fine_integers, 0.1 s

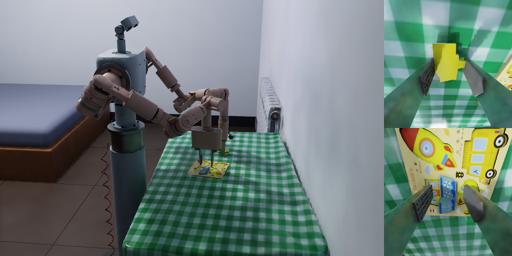R 407 -15 39, 1 4 -100, 98 -20 0, 51. L 483 185 23, 0 -4 -100, 1 -100 4, 46. Camera 518 -1776 869, -10 93 -34, 99 10 0
40738,-1548,3897,-24148,-19758,-520,5054,48272,18473,2277,30994,127,-43,4582

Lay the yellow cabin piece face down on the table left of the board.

40725,-1597,3825,-24253,-19844,-449,4977,48343,18572,2103,31092,102,37,4177
